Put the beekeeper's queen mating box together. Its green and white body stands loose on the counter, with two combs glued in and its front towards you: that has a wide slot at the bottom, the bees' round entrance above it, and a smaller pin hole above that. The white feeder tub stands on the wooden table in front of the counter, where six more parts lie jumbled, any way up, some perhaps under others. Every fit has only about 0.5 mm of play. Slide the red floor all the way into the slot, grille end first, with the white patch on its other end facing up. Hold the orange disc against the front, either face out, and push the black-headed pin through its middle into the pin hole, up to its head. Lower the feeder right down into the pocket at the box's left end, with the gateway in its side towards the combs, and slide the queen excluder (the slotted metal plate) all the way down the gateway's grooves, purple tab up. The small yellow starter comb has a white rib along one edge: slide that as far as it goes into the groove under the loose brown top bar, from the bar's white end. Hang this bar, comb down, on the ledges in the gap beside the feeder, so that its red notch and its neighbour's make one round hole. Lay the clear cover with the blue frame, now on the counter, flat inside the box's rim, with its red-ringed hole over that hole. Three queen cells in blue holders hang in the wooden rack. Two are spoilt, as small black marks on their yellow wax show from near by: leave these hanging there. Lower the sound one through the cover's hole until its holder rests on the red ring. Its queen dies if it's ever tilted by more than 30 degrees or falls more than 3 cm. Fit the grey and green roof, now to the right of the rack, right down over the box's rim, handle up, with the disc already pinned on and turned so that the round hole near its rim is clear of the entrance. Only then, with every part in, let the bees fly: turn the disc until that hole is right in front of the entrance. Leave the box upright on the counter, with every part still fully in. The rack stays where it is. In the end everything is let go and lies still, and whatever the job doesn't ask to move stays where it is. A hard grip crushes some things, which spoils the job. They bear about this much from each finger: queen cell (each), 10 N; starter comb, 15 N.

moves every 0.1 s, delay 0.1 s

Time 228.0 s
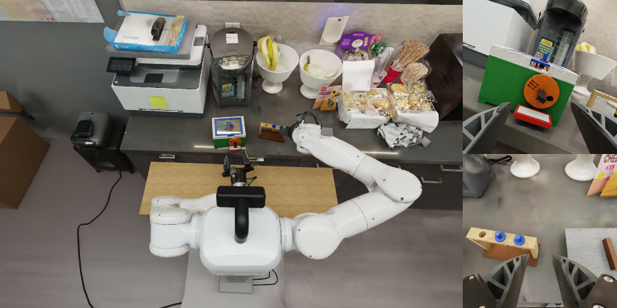C561 R571746421500576565600503496024e623681320 L505762401492500600594466508070e434749326

R535514501496501499500
R535514502497501499500
R535516501497501499500
R535516500497501499500
R521511500
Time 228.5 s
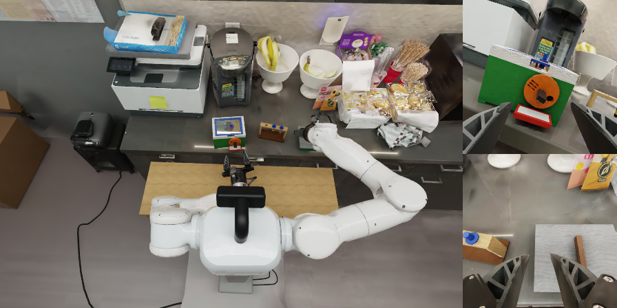C561 R590752422502579561600501495024e626683314 L505762401492500600594466508070e434749326

R517510500498501500500
R518511500
R521512500498501499500
R512509499
R509507500
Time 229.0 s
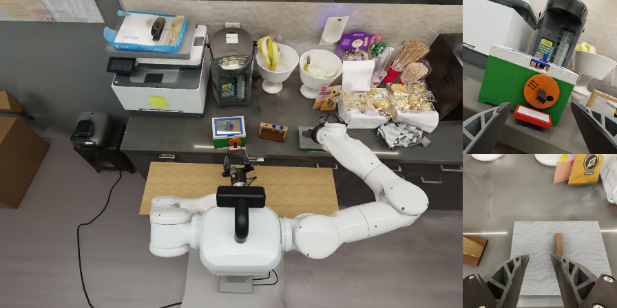C561 R597755423503580559600501494024e626684312 L505762401492500600594466508070e434749326

R510507500
R511508499498501500500
R509507499
R507506499e500506500
R507506499e501506499
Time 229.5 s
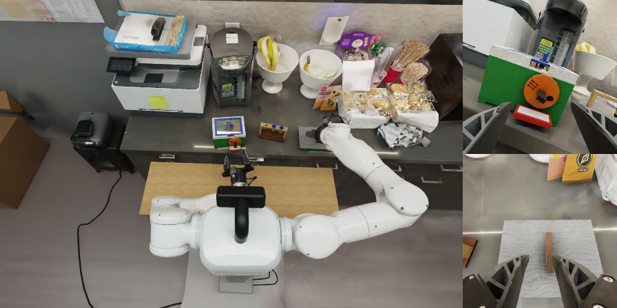C561 R602758423503581558600500494024e626685312 L505762401492500600594466508070e434749326

R507505500499500499500
R506504500
R502503500
R500503500
R500503500
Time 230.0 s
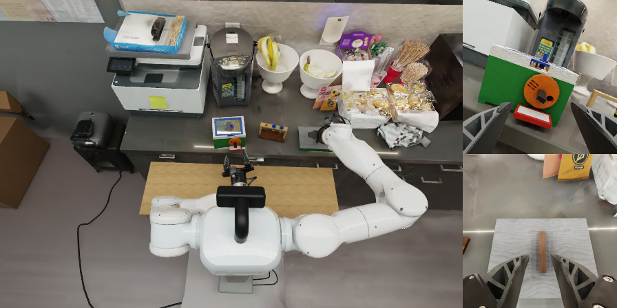C561 R604759423504582558600500494024e627686311 L505762401492500600594466508070e434749326

R500502500
R499502499
R499502499
R499502500
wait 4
R502507502
R503512504499500501500
R503514503
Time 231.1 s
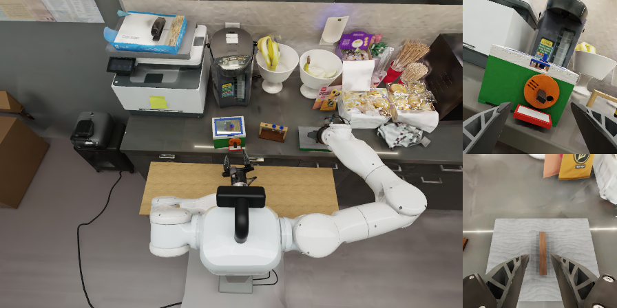C561 R604761424503582557600500494024e626686312 L505762401492500600594466508070e434749326

R503510503
R502508502
R502505501
R501505501
R500506502
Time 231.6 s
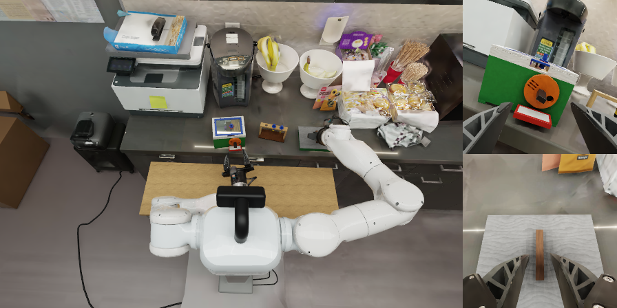C561 R605765425503582557600500494024e626687314 L505762401492500600594466508070e434749326

R500507502
R500506502
R500504501500501500476
R500501500500501500476
R500500500500500500489
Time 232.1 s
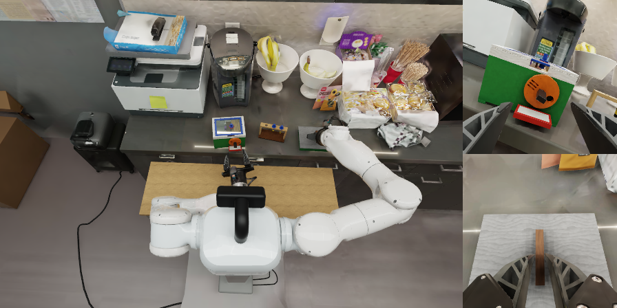C561 R605767426503582557600501493010e625687315 L505762401492500600594466508070e434749326

R500500500500500500491
R500500500500500500491
R500500499500500500491
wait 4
R500483500
R499466500
R492450504501499500491
R485445504501497500491
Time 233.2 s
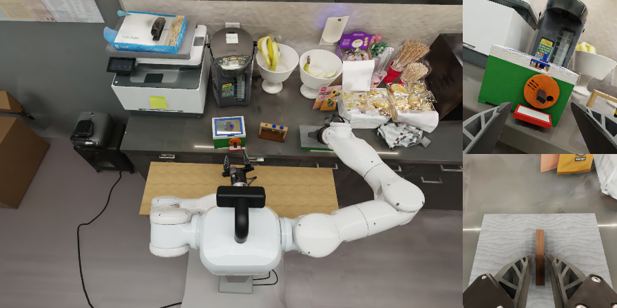C561 R605760424504583555600500493010e626686315 L505762401492500600594466508070e434749326

R474446504502497500491
R465449504502497499491
R454456504501496499491
R451461505501496499491
R456472504501497499491
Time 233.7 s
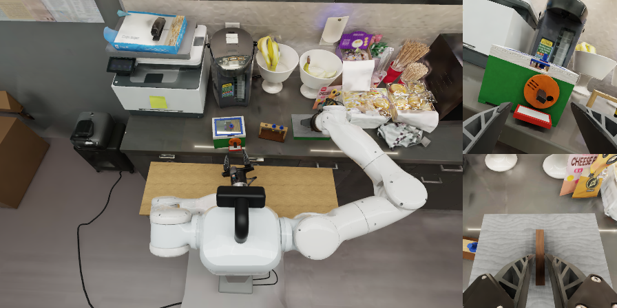C561 R586736425502584554600499499010e623679319 L505762401492500600594466508070e434749326

R462479504
R465484503501498500491
R476487503e493497512
R476489503501498500491e491498513
R468492502
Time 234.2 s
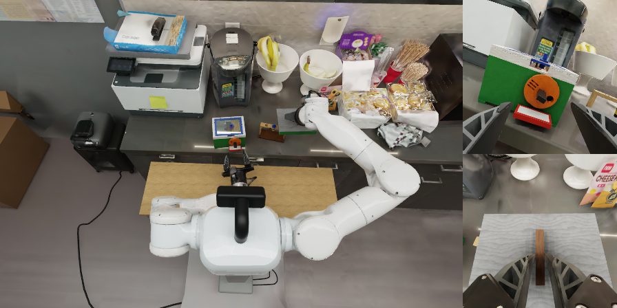C561 R572730426501584555600498501010e619675327 L505762401492500600594466508070e434749326

R462491503500498500491
R475493502
R476492503
R469492504501500499491
R461492503500498499491
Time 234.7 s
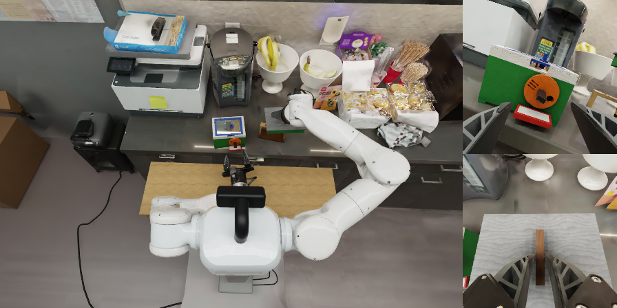C561 R557728427500584554600498502010e612672335 L505762401492500600594466508070e434749326

R475493503
R476494504e487500513
R469495504e482500516
R460497502500498501491
R475497502
